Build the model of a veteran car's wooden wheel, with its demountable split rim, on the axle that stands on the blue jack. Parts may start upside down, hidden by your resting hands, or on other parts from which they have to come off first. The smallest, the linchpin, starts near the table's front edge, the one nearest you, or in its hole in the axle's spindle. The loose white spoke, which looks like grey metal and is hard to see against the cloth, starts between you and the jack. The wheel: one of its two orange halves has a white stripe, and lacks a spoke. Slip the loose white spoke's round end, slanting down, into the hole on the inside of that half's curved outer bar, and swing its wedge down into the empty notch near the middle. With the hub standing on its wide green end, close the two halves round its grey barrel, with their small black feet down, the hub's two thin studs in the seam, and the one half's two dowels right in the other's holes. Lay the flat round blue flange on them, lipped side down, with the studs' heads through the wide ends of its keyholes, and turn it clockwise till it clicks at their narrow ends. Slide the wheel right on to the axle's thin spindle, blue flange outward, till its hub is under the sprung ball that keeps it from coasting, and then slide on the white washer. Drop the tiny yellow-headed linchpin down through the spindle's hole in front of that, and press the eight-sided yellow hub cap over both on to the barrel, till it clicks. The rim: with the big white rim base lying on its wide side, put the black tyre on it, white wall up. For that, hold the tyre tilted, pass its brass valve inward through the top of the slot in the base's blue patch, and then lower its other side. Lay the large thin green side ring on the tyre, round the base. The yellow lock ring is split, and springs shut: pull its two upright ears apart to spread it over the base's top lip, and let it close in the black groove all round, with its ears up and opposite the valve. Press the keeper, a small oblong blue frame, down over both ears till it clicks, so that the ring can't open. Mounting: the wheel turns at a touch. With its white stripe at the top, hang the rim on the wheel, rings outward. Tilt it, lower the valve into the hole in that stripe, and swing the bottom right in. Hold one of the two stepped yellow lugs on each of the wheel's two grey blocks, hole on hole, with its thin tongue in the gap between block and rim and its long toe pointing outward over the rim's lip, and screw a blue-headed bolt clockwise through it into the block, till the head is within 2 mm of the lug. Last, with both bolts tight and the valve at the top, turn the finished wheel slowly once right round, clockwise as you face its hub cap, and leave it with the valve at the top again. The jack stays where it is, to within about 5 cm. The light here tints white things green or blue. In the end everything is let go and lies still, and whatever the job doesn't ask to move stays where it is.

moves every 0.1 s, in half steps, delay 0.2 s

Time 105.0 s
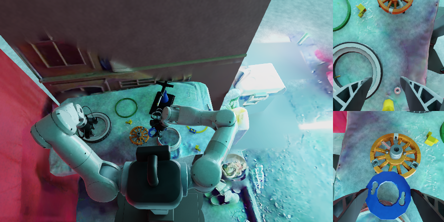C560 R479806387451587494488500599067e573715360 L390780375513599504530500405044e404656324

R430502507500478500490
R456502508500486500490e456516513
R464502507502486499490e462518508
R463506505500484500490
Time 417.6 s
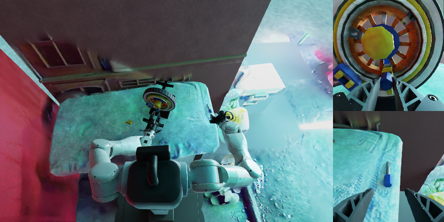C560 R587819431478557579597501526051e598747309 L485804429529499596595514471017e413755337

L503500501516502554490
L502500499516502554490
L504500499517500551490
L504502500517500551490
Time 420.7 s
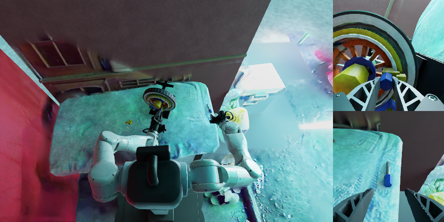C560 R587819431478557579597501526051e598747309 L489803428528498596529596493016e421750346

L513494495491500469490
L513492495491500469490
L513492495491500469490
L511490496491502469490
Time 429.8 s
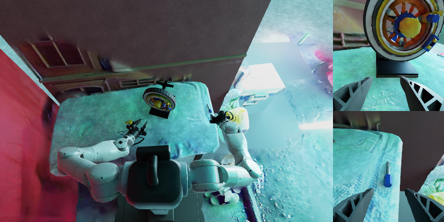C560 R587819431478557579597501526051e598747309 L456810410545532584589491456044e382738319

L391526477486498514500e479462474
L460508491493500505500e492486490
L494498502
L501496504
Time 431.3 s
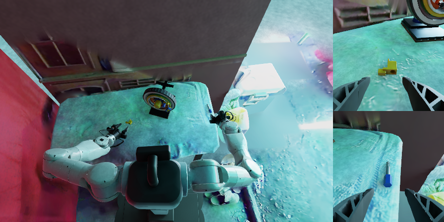C560 R587819431478557579597501526051e598747309 L425821406537551577590500457051e375726314

L509514514
L511512511
L508510510
L507510508
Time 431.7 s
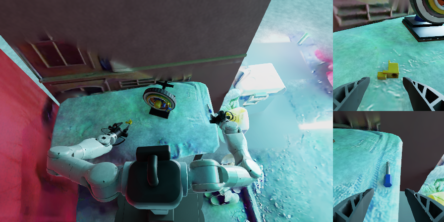C560 R587819431478557579597501526051e598747309 L427823410537552577590500457052e377729317

L507510508
L509510507
L508508505
L507508506
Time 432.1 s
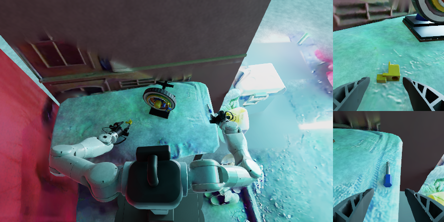C560 R587819431478557579597501526051e598747309 L428825413536552577590500457052e378730320

L507508506
L508508503
L507506502
L506506504
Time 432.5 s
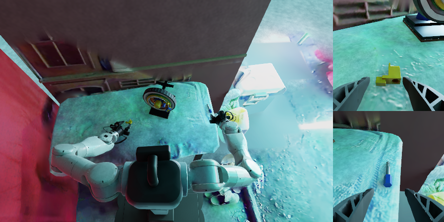C560 R587819431478557579597501526051e598747309 L429826415536552577590500457052e380731321

L506506504
L507506502
L507506502
L505506502
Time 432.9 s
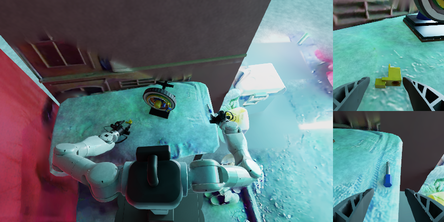C560 R587819431478557579597501526051e598747309 L429827416536552578590500457052e380732322

L506508504
L508508503
L508506503
L505506502
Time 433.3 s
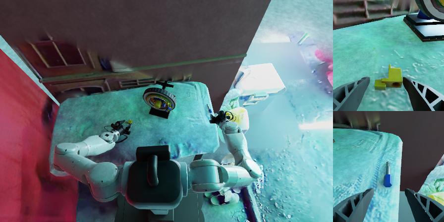C560 R587819431478557579597501526051e598747309 L430827417536552577590500457052e381733323

L504504500
L506504498
L506504498499500498473
L506502498499500498473
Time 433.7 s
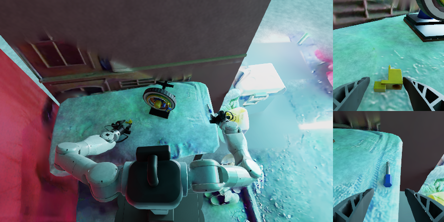C560 R587819431478557579597501526051e598747309 L430828418536552578590501457052e382733324

L503502497500500500484
L503502497500500500487
L501502497500500500487
L502502499500500500487
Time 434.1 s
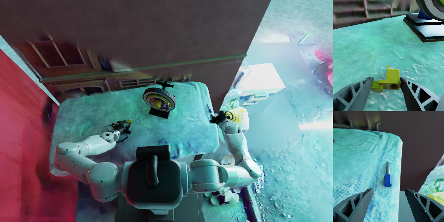C560 R587819431478557579597501526051e598747309 L430828417536551578591500457040e382733324

hold
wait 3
L502472499
L504442500
L531418510
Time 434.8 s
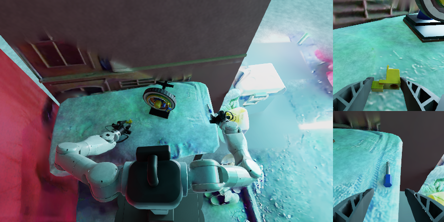C560 R587819431478557579597501526051e598747309 L431828417537552577590500457040e381733324

L560412512
L575412512
L571414514
L544448509
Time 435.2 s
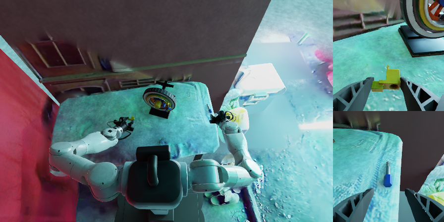C560 R587819431478557579597501526051e598747309 L438813418536552577591500458040e378727322

L517480504
hold
L496498501
L496498501
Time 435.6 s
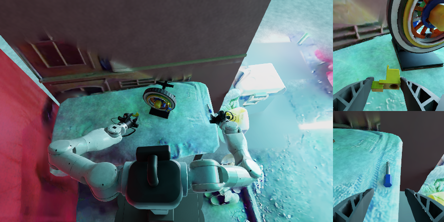C560 R587819431478557579597501526051e598747309 L446805419537551578590500457040e378725323

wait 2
L504504500497500497490e501502502
L520518501490502491490e507512508
L541534502482504481490e516526515
L561546498472504470490e524540519
L578548496465502460490e530552518
L594540494463500448490e539562517
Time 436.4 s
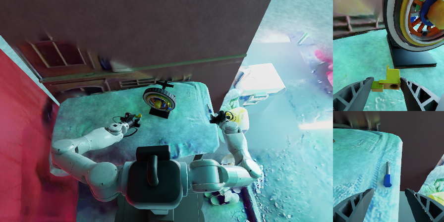C560 R587819431478557579597501526051e598747309 L452810419544555571589485457040e381729325

L602526493461496438490e545568511
L602506498462492429490e548574503
L591488504464488422490e552574495
L565476514467482418490e551572489
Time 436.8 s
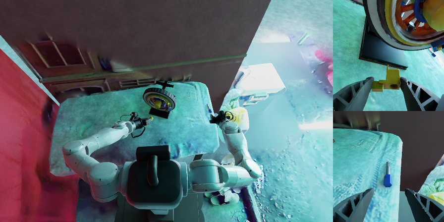C560 R587819431478557579597501526051e598747309 L473815417567549556572439467040e389742328

L536468523472478421490e551566481
L510470526478476429490e547558478
L490478525484474440490e540548476
L480486520489478453490e531534480
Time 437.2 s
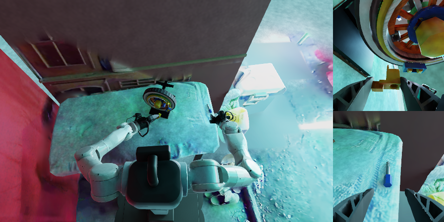C560 R587819431478557579597501526051e598747309 L486809420580520556532406489040e398754326

L485496512492486473490e519520488
L491500505496494491490e507508495
hold
hold
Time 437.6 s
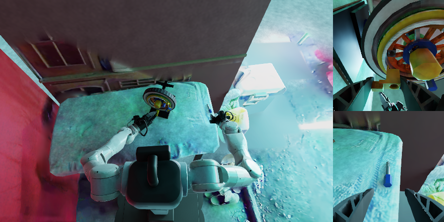C560 R587819431478557579597501526051e598747309 L483806424574499567498400501040e405762322

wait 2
L503500503
L502500506
L503498507
L502498510
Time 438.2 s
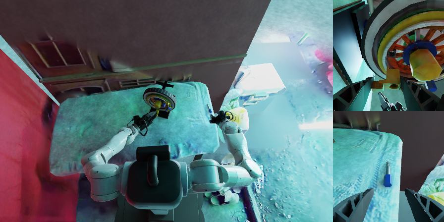C560 R587819431478557579597501526051e598747309 L483806424574499567497400501040e405762322

L502498510
L502498510
L502498510
L503498507
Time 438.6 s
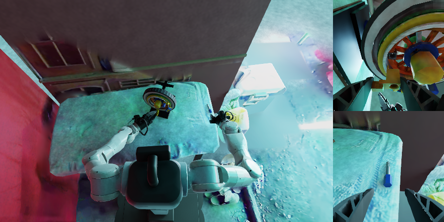C560 R587819431478557579597501526051e598747309 L484806426574499567497400501040e406762323

L500498506
L503498507
L504498509
L503498507
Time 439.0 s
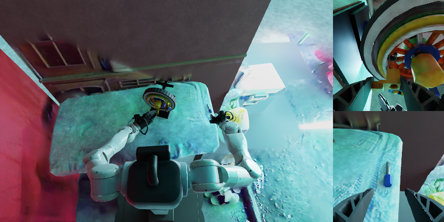C560 R587819431478557579597501526051e598747309 L484806427574499567497400502040e407762324

L501498508502500499490
L503498507
L503500507
L503500507
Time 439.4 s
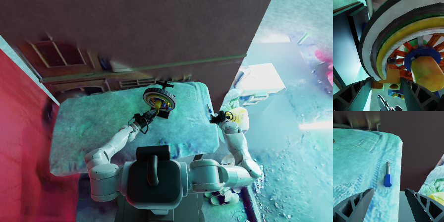C560 R587819431478557579597501526051e598747309 L484806429574498568496400501040e409762326

L503500507
L503500507
L503500507
L505498507
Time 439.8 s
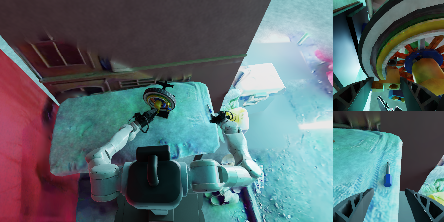C560 R587819431478557579597501526051e598747309 L485806430574498568496400501040e410762327

L504498505
L502500506
L503502507
L503500507
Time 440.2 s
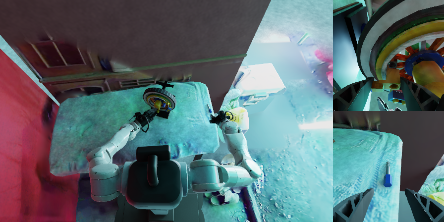C560 R587819431478557579597501526051e598747309 L485806431574498568496400501040e412762328

L503500507
L503500507
L505500507
L505498507
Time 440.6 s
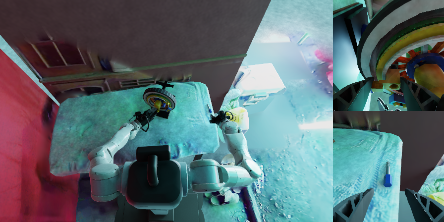C560 R587819431478557579597501526051e598747309 L485806433574498568496400501040e413762329

L502498506
L502498506
L502500506
L505498507
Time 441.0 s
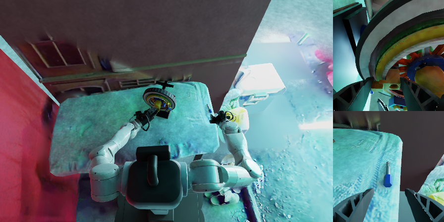C560 R587819431478557579597501526051e598747309 L486806434574498568496400501040e414762330

L502498506
hold
hold
hold
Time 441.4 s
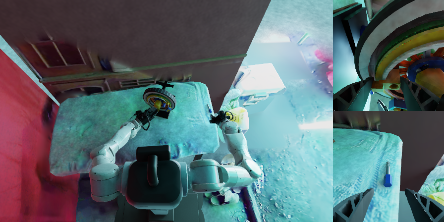C560 R587819431478557579597501526051e598747309 L486806435574498568496400501039e415762331

hold
L503500501500500500514
L503500501500500500513
L500498500500500500509
hold
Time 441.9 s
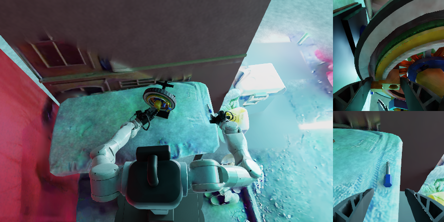C560 R587819431478557579597501526051e598747309 L486806435574498567497400501046e416762331

hold
L498504501
L489504493
L484502485
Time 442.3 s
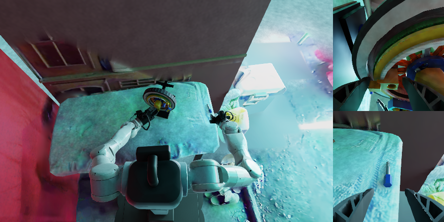C560 R587819431478557579597501526051e598747309 L487806435574498567496400501051e415762331

L489502487
L491500488
L487498488
L482502487
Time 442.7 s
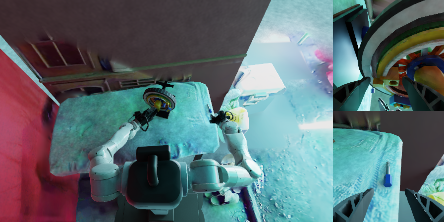C560 R587819431478557579597501526051e598747309 L484806433574498567497400501051e413762329

L487500488
L489500487
L490500491
L493498492
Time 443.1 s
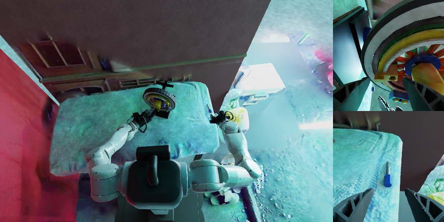C560 R587819431478557579597501526051e598747309 L482807431574498567497400501051e410762327

L491498493
L491500493
L491500493
L493498494
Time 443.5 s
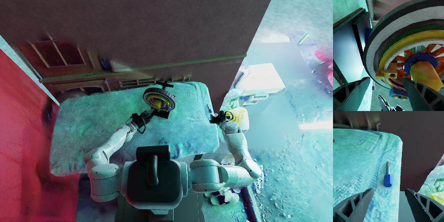C560 R587819431478557579597501526051e598747309 L479807429574498567497400501051e408762326

L493498494
L493498494
L493500494
L494500496
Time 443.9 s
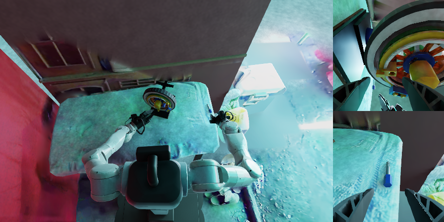C560 R587819431478557579597501526051e598747309 L478807427574498567497400501051e406761324

L494500496
L493498494
L493498494
L494500496
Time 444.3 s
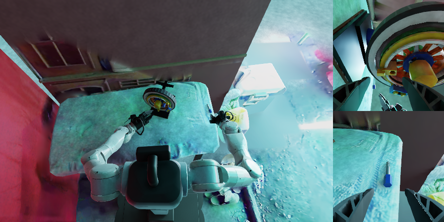C560 R587819431478557579597501526051e598747309 L477807427574498567497400501051e405761324

L494500496
L493500494
L494498496
L497498499
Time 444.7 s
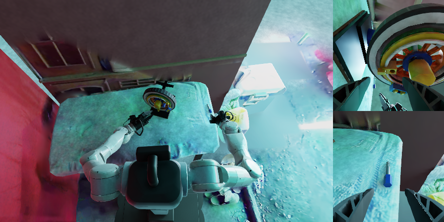C560 R587819431478557579597501526051e598747309 L476807425574498567497400501051e404761323

hold
hold
hold
R494516519500500500482
R489528534500500500482
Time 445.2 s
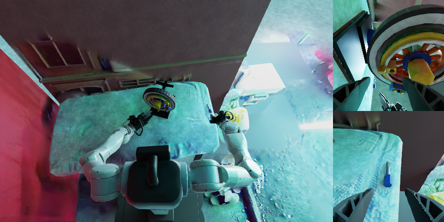C560 R587819431478557579597501526051e598748310 L475807425574498567497400501051e403761322

R487528535500502500491
R494516528
R494514524
R495512521
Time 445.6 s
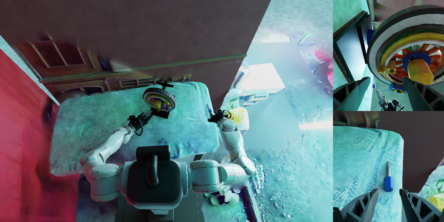C560 R585824436479557579597500525034e593752315 L475807425574498567497400501051e403761322

R496512517
R497508514
R498508511
R498504507
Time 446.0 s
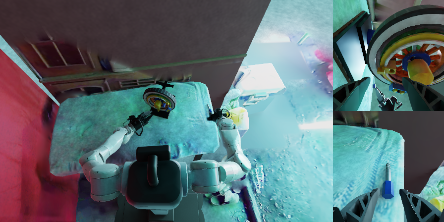C560 R584827440479557580597500525034e590754319 L475807425574498567497400501051e403761322

R498504507
R497506508
R495506510
R497506508
